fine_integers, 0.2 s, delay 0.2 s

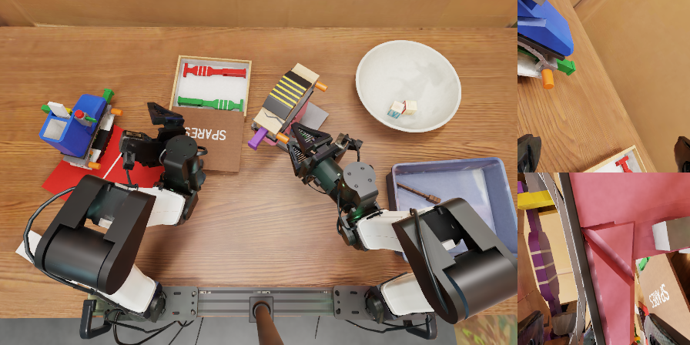R 346 -62 151, 79 60 -11, -21 9 -97, 64. L 387 267 140, 78 61 -15, 49 -44 76, 78. Camera 55 23 816, 30 -1 -95, 0 -100 1
34612,-6190,15131,-14525,9112,-5477,6379,38713,26690,13970,16440,15861,19549,7803

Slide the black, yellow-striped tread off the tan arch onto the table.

33452,-7089,15599,-14965,9504,-5098,6420,38525,21731,16523,20244,12004,18569,7844
